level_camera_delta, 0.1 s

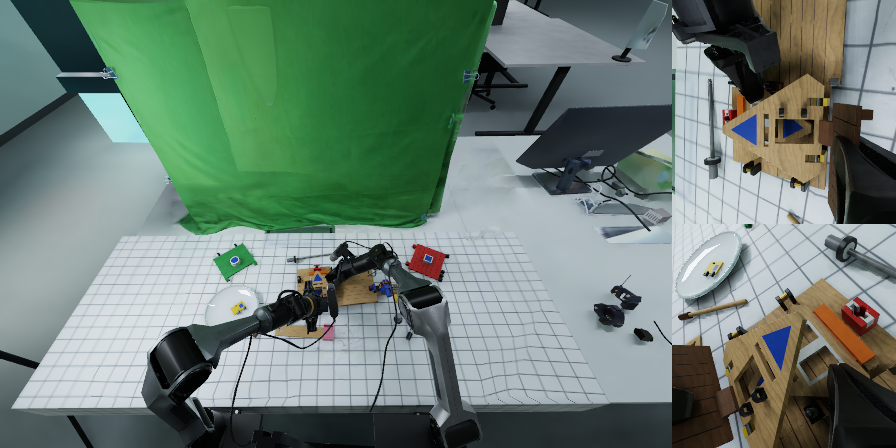R -37 864 499, -77 64 4, 36 38 85, 0. L -68 827 376, 21 87 45, 11 43 -90, 4. Camera 899, -1 76 65, 100 1 0

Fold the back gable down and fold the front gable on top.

R500500500 L499499496499501500496
